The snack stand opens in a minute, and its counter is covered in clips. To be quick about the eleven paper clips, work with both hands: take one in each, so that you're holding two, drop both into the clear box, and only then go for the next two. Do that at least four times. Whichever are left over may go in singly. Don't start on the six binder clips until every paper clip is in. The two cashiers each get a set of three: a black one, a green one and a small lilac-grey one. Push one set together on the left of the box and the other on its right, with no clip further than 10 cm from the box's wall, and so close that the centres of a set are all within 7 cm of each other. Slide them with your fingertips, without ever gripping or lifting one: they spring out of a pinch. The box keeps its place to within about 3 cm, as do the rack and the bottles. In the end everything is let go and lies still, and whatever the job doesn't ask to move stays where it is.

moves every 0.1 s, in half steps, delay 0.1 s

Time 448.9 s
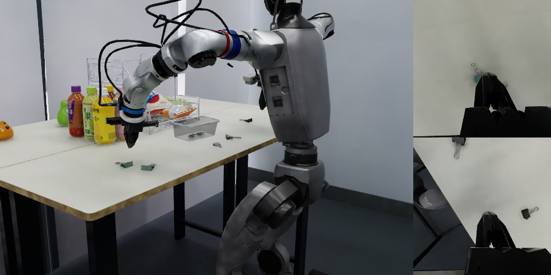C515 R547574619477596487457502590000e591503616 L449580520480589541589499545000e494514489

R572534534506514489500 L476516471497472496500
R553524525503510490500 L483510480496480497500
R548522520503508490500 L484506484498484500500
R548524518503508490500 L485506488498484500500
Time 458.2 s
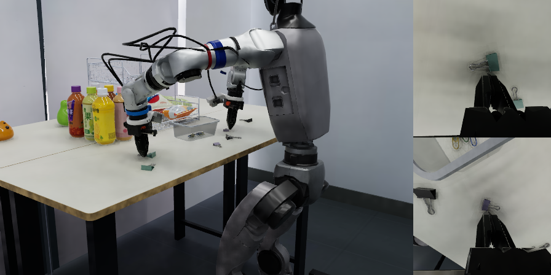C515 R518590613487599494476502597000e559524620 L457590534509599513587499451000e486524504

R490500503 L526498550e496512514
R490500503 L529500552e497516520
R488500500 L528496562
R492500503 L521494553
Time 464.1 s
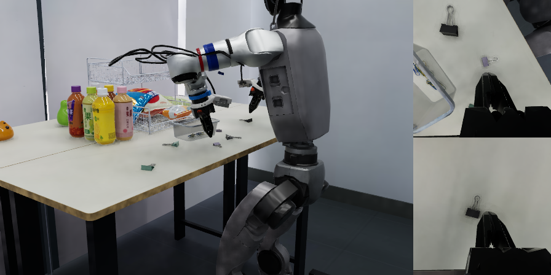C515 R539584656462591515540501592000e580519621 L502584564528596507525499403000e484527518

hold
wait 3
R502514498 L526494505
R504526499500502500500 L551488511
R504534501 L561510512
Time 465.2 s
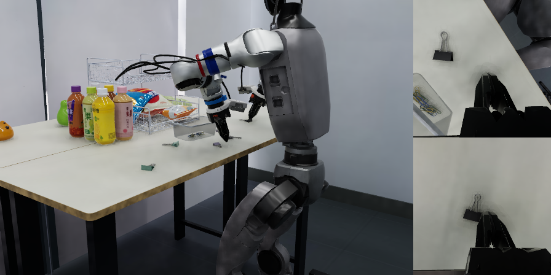C515 R539590656461591515541502591000e579523621 L514588565529596505525498403000e485531523

R490496483 L492508501
R475496462 L484500500
R464496451 L476498497
R459496442 L453498490
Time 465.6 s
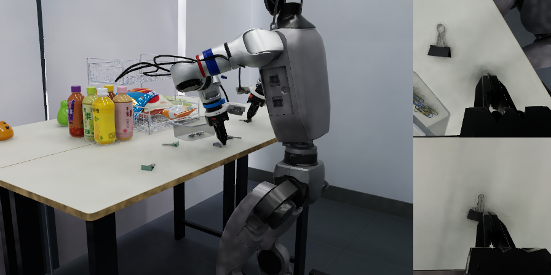C515 R536590652462591516541501591000e579522621 L512590565528596506525498403000e486532522

R457496444 L433496487
R471498462 L445496491
R469500458 L443496492
R464498453 L435496489
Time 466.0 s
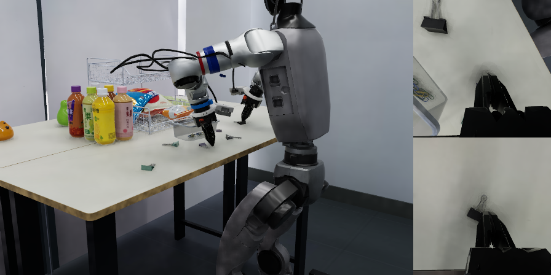C515 R531590644463591516541501591000e579522621 L503590562528596505525498403000e485529518

R469498458 L443496492
R467498457 L439496490
R462496455 L429494487
R465496459 L439494490
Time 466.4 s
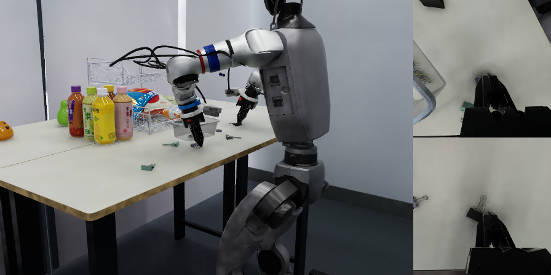C515 R526590638463592516541501591000e578524620 L494590560529596505524498403000e484528516

R465494461 L437494490
R462494455e483530494 L429494487
R465494459e485530494 L439494492
R465492459 L474472501
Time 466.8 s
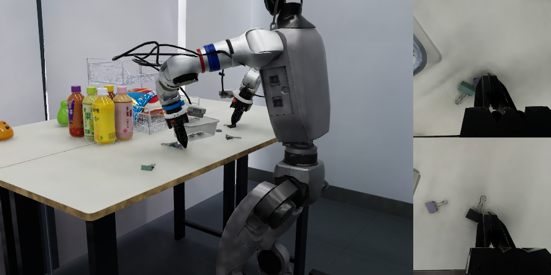C515 R520590631463592516541501591000e575527620 L482590557528596505525498403000e484527515

R467494459 L499456506
R467494459 L507456509
R483484478 L491472507
R495478491 L475484503
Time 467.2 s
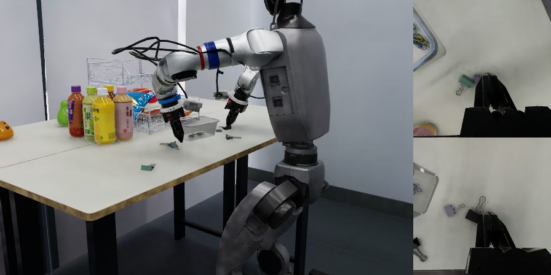C515 R516590625464592516542501591000e573531619 L481586557528596505524498403000e484525515

R501474494e508504497 L467488504
R501478496e508508497 L471490506
R499480494 L475490507
R494480497 L477490505
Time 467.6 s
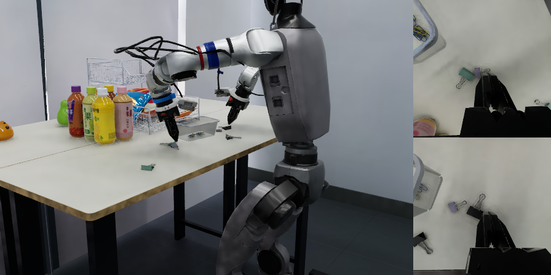C515 R518587624464592515542502591000e574531619 L477585556528596504524497403000e484525516

R498484498 L479490505
R501486496 L479490505
R501486496e504510497 L481490508
R499490494e503512494 L485490508
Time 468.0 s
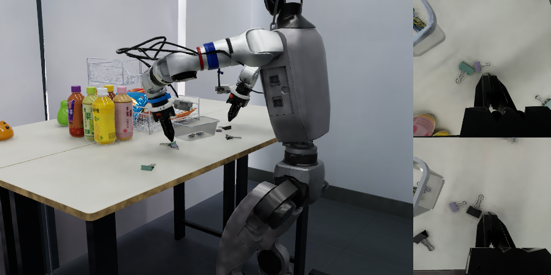C515 R518585625463592515542501591000e575531619 L474585555528596504524497403000e484525517

R495490495 L491490509
R492490499 L495490509
R493494495 L497490510
R493496495 L497490510
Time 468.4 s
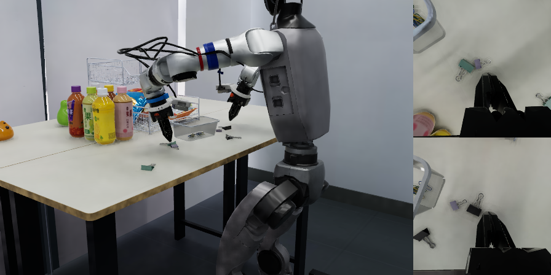C515 R519585625464592515542502591000e576532618 L473585555528596504524497403000e484526518

R493496495 L497490510
R495496495 L495494507
R496496497 L497496504
hold
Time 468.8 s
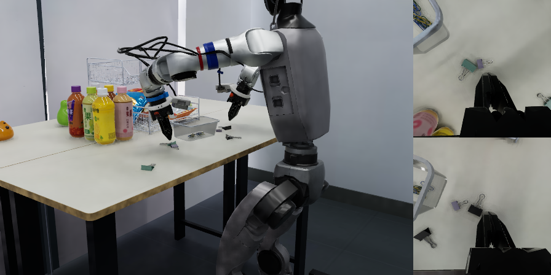C515 R518584624463592515541502591000e576532618 L473584556528596506525499403000e484525518

hold
hold
R501500490500484498500 L494500483499494504500
R503500478498470498500 L491500464497486506500
R506500473499458496500 L490502454497482506500
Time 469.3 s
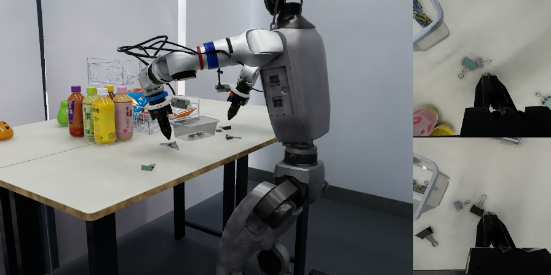C515 R517584623461591512536503593000e575532619 L472583554527596507527499404000e484524516

R510502471501456494500 L492504453497482506500
R510504471501456492500 L492504453497484506500
R510504471501456492500 L490504452495484507500
R510504473501456494500 L490504452495484507500
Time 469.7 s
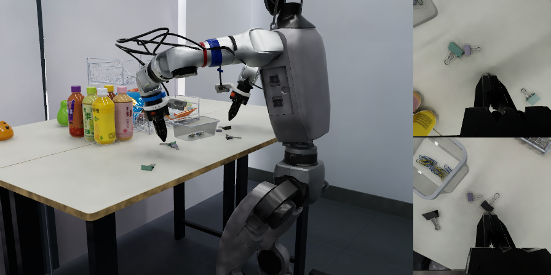C515 R517583617461592501510503599000e574529619 L469583546522597509539499408000e485522508

R512504473503456494500 L488504452495482507500
R510504473503456494500 L490504450495482505500
R510502473503456494500 L490504450495482505500
R510504473503456492500 L491504448495482505500
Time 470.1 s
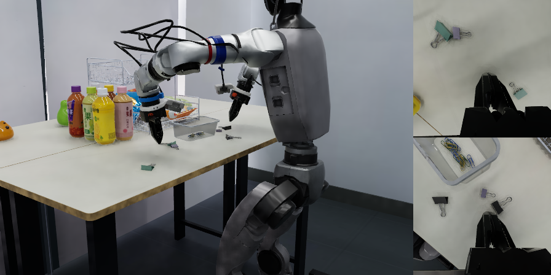C515 R518583612463593491483502598000e573527620 L467582538516598509549500413000e487519502

R510504473503456492500 L490506450495482505500
R510504473503456494500 L490506450496482503500
R510504471501456494500 L491506448494480503500
R510506473503456494500 L491506446494480503500
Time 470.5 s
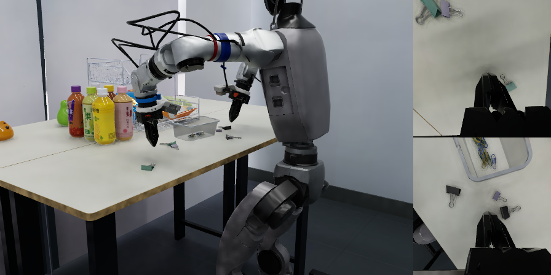C515 R519582607469594483457502590000e570524621 L464582530511599508558500419000e489517497

R510506473503456494500 L491506444493480505500
R510508471503456494500 L491508444493480505500
R508508469503456494500 L491508444492480503500
R508508469503456496500 L491510444492480503500
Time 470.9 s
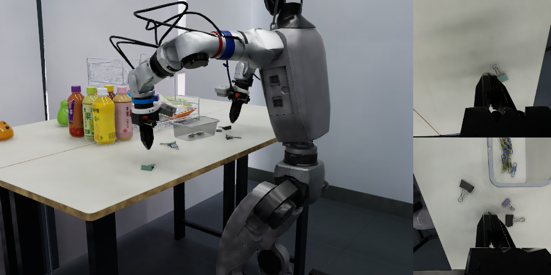C515 R519582602476595477435502576000e568522622 L462582522507600507567501426000e491515493

R510508471503454496500 L490510440492480503500
R510508473503458496500 L490512440492480503500
R507510477503464496500 L491512448492482503500
R509510481503470496500 L494510455492486501500
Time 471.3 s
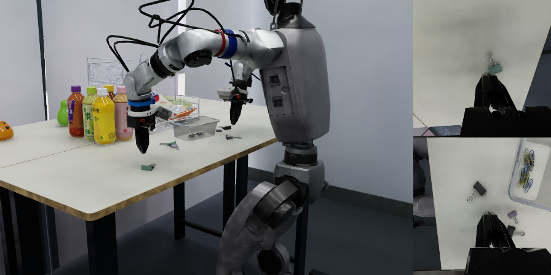C515 R520582596484595474417502556000e565521622 L459582514503600505575501433000e492514492

R507508491502482498500 L499508466494490501500
R505506493502486498500 L500510468494492499500
R505506493502486498500 L500510470494492499500
R503508492502484498500 L500512468494490499500
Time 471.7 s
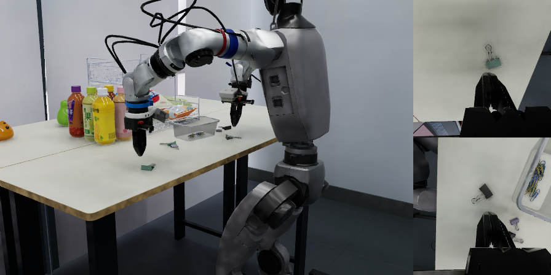C515 R521583594487595473411501546000e563521621 L458583510502600503578501437000e493513491

R505508493502484498500 L502512470494492499500
R503508492502484498500 L502512468494492499500
R503508494502486498500 L500510468492492499500
R503506496502492498500 L501510474494494499500
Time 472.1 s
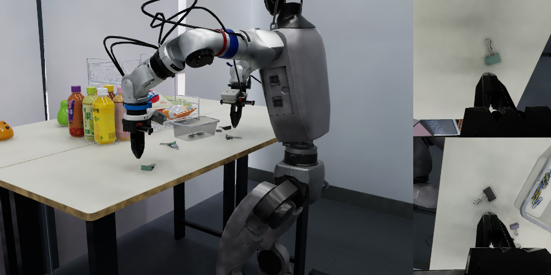C515 R521584592490596472407501537000e562521621 L457583508501600503580501440000e493514491

R504504503 L503508478494496499500
R504504503 L506508483494496497500
R504504503 L506508483494496497500
R504504503 L506508483494498497500
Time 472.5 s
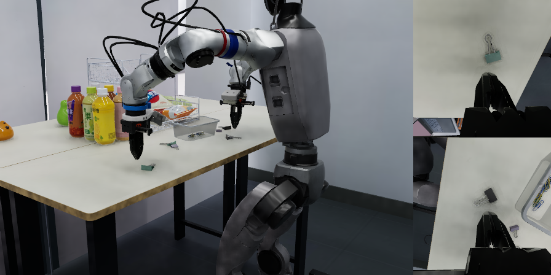C515 R521584592491596473406501535000e561521621 L457584507500600502581501442000e493514491

L506508485
L506506487
L503504490
L503502494
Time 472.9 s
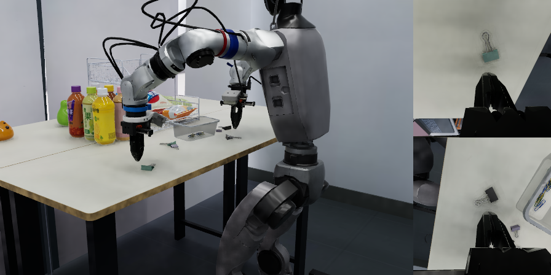C515 R522585592492596473406502535000e561521621 L457584506501600501582499442000e493514491

hold
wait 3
R500512502
R497524504498498500500
R500532502
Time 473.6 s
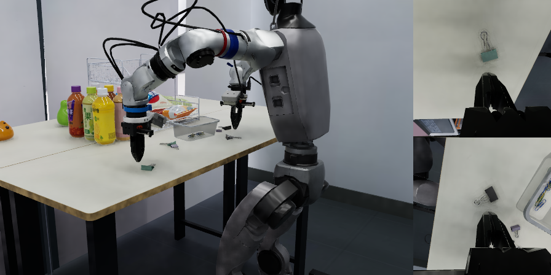C515 R522586592492596473406502535000e561521621 L458585505501600500582499442000e493514491

R500530502
R500518498
R499506494
R496500483
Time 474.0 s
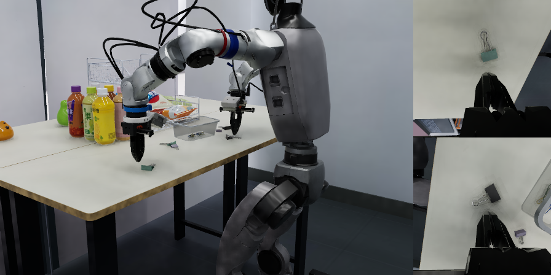C515 R521590593492596472406502534000e560524620 L458585505501600500582499442000e493514491

R493498477
R484496452
R476494434
R476494434
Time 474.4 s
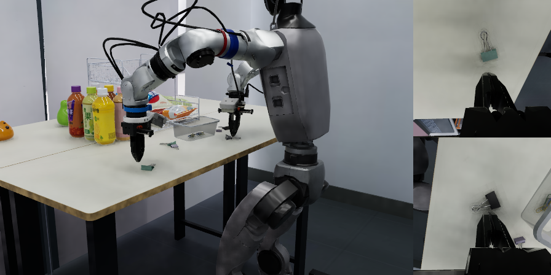C515 R519590587492596472406502533000e556526619 L458585505501600500582499442000e493514491

R478496439
R476496438
R478496439
R484496470
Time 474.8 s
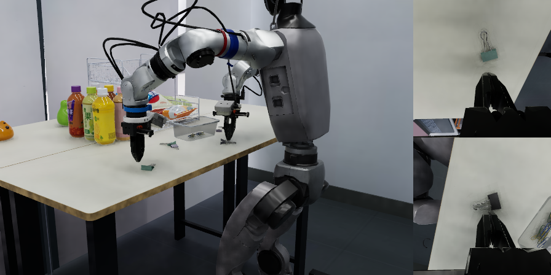C515 R515590574492596472405502532000e548530613 L458585505501600500582499442000e493514491

R487498474
R488498472
R488496466
R489496476
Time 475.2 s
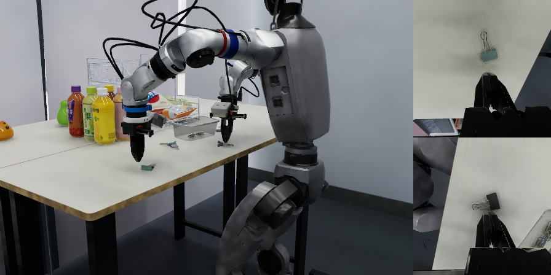C515 R513590568492596472406502533000e543532609 L458585505501600500582499442000e493514491

R490496481
R492498483
R492498483
R492496481
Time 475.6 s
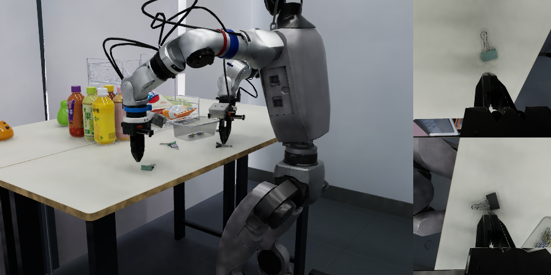C515 R512590565492596473406502534000e541534606 L458585505501600500582499442000e493514491

R494496481
R496496485
R497496492
R499496496
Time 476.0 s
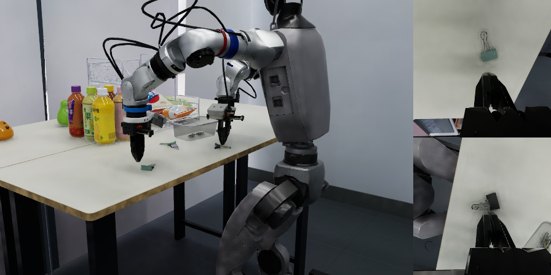C515 R511590563492596473406502534000e539534604 L458585505501600500582499442000e493514491

R499496496
R499496494
R499496494
R501498496
hold
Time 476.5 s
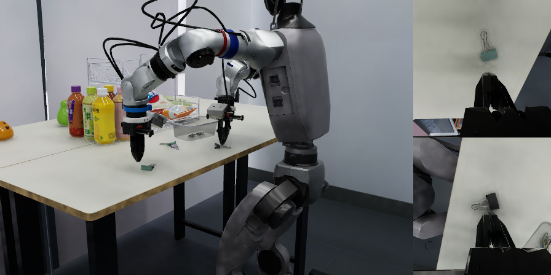C515 R511589563492596473406502534000e539534605 L458585505501600500582499442000e493514491

hold
R509490525500508500500 L500512498
R519482553498516500500 L503526496500498500500
R518486545498514500500 L503522496
R521484541496512499500 L502522500
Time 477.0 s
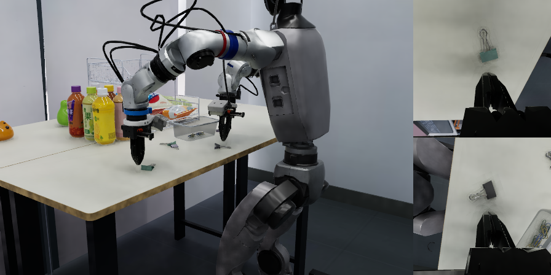C515 R512588569490596474408502540000e543533608 L458587504501600500582499443000e493515491

R522480549496514501500 L500524502
R519486543496512499500 L500520500
R519484537496512499500 L501510504
R522482549496516501500 L503502506
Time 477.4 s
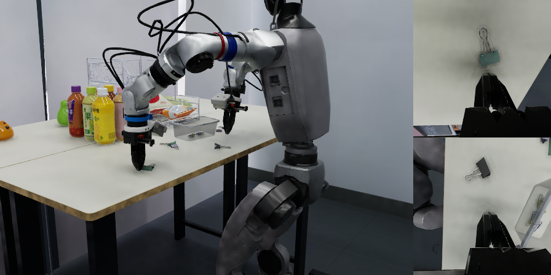C515 R515585577487596474412502548000e550530615 L458590504501600500582499443000e492517491

R519486543496514501500 L505502507
R517486539496512501500 L508500513
R520482547496514501500 L510498519
R518486545498514500500 L508498515
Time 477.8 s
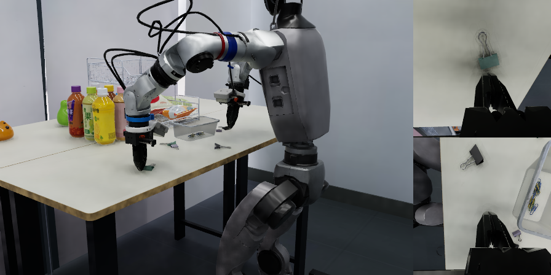C515 R518582586484595474417501556000e557526619 L459590505502600500582498443000e493517491

R517486539496512499500 L520498535
R520486545496514501500 L533496555
R518488547498514500500 L531496553
R518488545496514501500 L533498555
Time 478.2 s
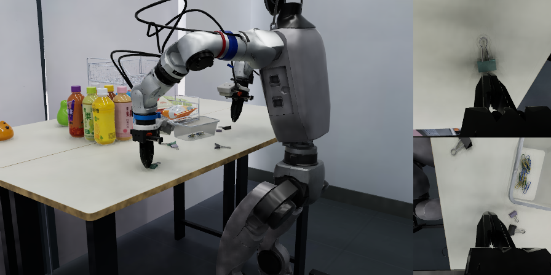C515 R521579595481595475423501563000e566522621 L464590511502600499582498443000e493515491

R519486555496516501500 L534496561
R517488553498516502500 L531496557
R514488548498514502500 L536498561
R518488559498518502500 L539498568
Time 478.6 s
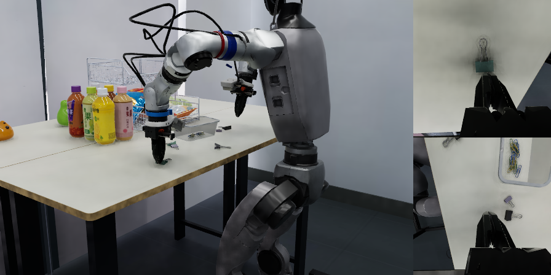C515 R524577603479594475428502569000e573517622 L469590519501600498582498443000e492516492

R517490555500516500500 L534496561
R515490552500514502500 L533496557
R517492553500514500500 L531496557
R520492559502518500500 L535496559
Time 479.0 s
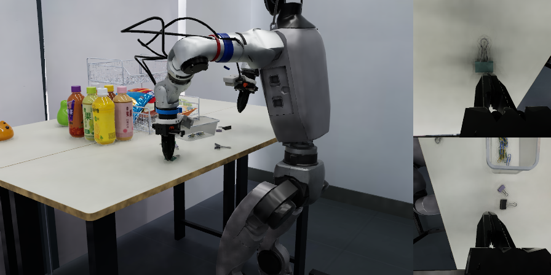C515 R527574612476594476434503575000e577515622 L475590528501600498583498444000e490518495

R513496538500512500500 L519494537
R512498534500510500500 L518494533
R512498532500510500500 L516494534
R513498536502510500500 L519496539e494520515
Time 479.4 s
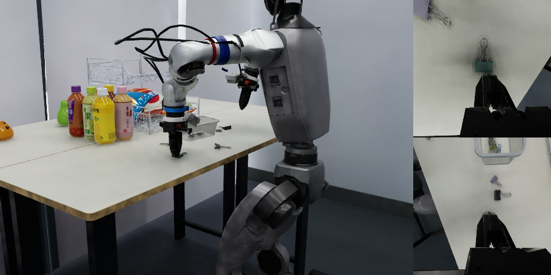C515 R528574618474594477439503579000e580513621 L479590533501600497583497444000e488520499

R512498532502508500500 L516496532e496518514
R510500528502508500500 L510494528
R512500528502508498500 L508494527
R513500526502508498500 L510494528
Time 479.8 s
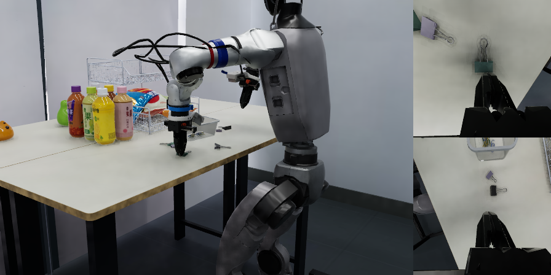C515 R529573621473593477441503581000e581513621 L482590537502600498583497445000e487523501

R513498526502508498500 L510494528
R511500524502508498500 L509494525
R510500519502506500500 L505494521
R508500515 L504494517
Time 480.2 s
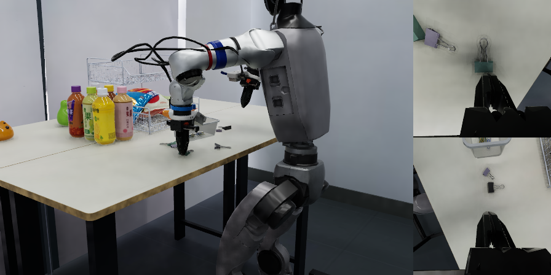C515 R530573624472593478443503582000e581512621 L483590539502600497583497445000e487524503

R509500511 L504494515
R507500511 L504494515506504501500
R509500511 L504494515506504501500
R507500511 L504494515
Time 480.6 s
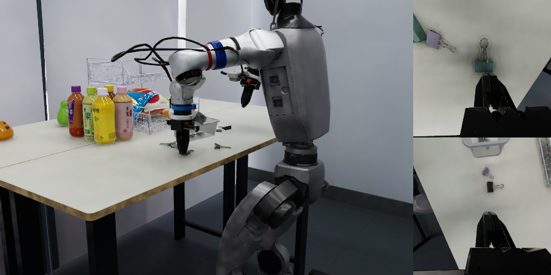C515 R530573624472593478444502583000e582512621 L483590539501600498583498444000e487524503

R505500507 L503498508
R503500504 L501498506
L501498504
hold
